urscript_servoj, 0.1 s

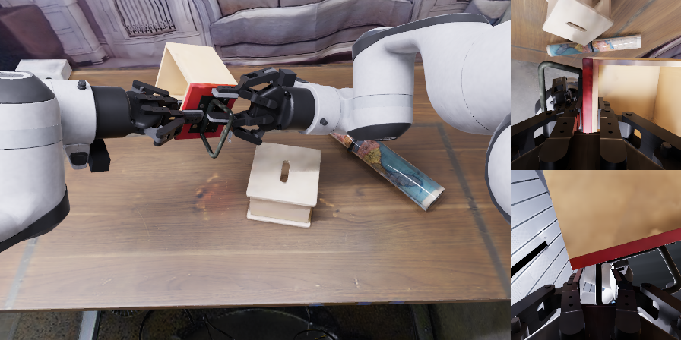R joints -11 28 16 -114 89 72 -75, 507 48 365, -25 90 35, -39 24 -89, 33. L joints 1 -12 1 -142 -83 123 -102, 520 103 340, 39 -82 -42, 90 43 0, 15. Camera 88 8 792, 57 -2 -82, -3 -100 0
servoj([-0.2007, 0.4906, 0.2845, -1.9965, 1.5561, 1.2625, -1.3174]) # right
rq_move(156) # right
servoj([0.0192, -0.2111, 0.0120, -2.4735, -1.4533, 2.1510, -1.7883]) # left
rq_move(210) # left

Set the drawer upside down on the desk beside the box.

servoj([-0.2013, 0.5017, 0.2844, -1.9871, 1.5532, 1.2548, -1.3175]) # right
rq_move(165) # right
rq_move(255) # left
